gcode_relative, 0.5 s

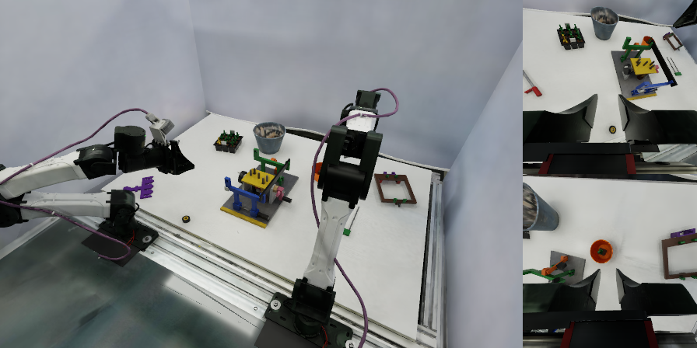R 516 -218 160, 63 29 -71, 21 -96 -21, 31. L 207 203 173, 92 -25 -30, -20 -96 20, 44. Camera -290 -340 692, 68 37 -63, 47 -88 -1

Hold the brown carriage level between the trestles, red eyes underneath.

T1 G91 G1 X24.5 Y-53.3 Z-11.0 A0.2 B-5.3 C2.4 S32.3
T2 G91 G1 X0.0 Y0.0 Z0.0 A0.0 B0.0 C0.0 S44.3
